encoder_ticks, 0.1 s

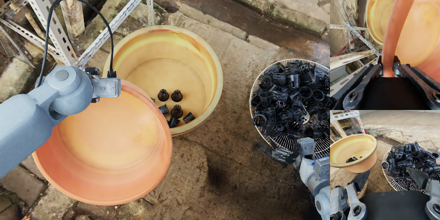R joints -104 44 55 127 47 -35 -7, 416 -322 389, 78 23 -59, 28 -96 1, 101. L joints -97 -33 120 -117 -39 43 51, 479 282 599, 46 2 -89, -89 -6 -46, 15. Camera 111 66 1452, 33 2 -94, 7 -100 0
860,2551,2668,3492,2577,1649,1973,101,940,1668,3412,719,1608,2536,2623,15

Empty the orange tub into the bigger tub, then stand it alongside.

860,2551,2668,3492,2577,1649,1973,101,899,1681,3522,724,1599,2538,2654,0
